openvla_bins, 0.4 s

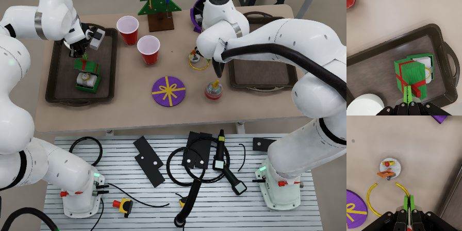R 152 -250 1215, 2 37 93, 96 -27 9, 6. L -359 -237 1137, -1 44 90, -23 87 -43, 0. Camera 1105, -1 -38 -93

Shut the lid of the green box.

128 128 128 128 128 128 0 118 172 131 138 129 128 0
